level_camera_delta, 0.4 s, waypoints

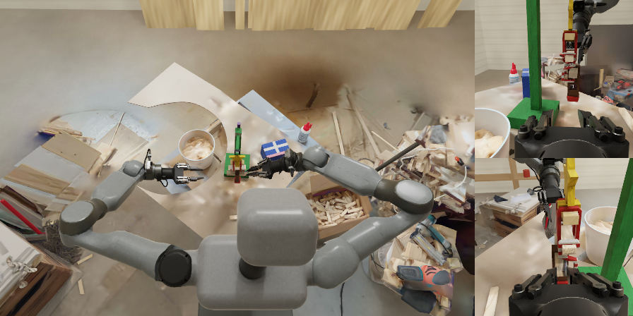R 39 1148 541, -84 54 3, 4 0 100, 17. L -169 1177 551, 97 24 10, 10 0 -99, 40. Camera 1295, 0 88 47, 100 1 0

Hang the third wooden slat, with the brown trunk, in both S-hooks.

R500500512500500500483 L500500500500500500501
